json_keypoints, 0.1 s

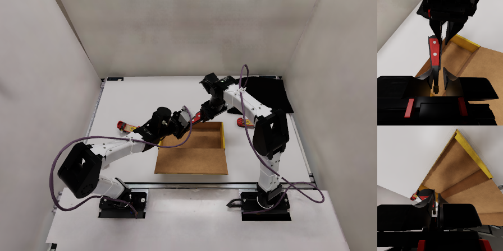R 341 -54 154, 17 13 -98, -82 -53 -21, 9. L 303 32 159, 60 -67 -44, -79 -58 -19, 27. Camera -209 2 946, 54 2 -84, 1 -100 -2
{"right": {"points": [321.3, -69.3, 271.0, 353.2, -46.3, 156.7, 329.0, -61.8, 150.6]}, "left": {"points": [230.7, 112.6, 211.8, 284.2, 18.7, 154.7, 321.1, 46.0, 163.4]}}

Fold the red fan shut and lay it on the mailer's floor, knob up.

{"right": {"points": [329.8, -81.3, 272.1, 367.4, -57.2, 159.1, 335.1, -76.2, 150.8]}, "left": {"points": [230.7, 112.6, 211.8, 285.7, 19.8, 155.0, 319.5, 44.8, 163.1]}}
